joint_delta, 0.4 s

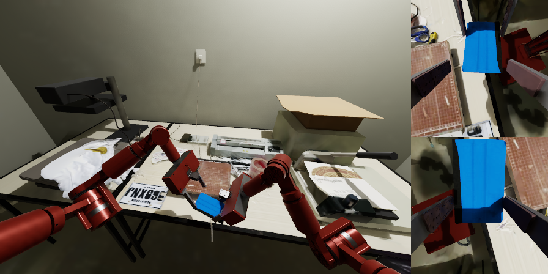R joints 144 -93 -116 -89 42 111 -19, 432 -52 130, 19 45 -88, 92 -40 -1, 81. L joints -145 -100 139 -72 -61 96 49, 475 30 167, -18 -45 -88, -93 38 0, 93. Torso joints 580. Base. Camera 107 1 679, 85 0 -53, 0 -100 0

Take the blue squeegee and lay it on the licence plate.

R500500500500500500500460 L503459496507523522504501 B500500499
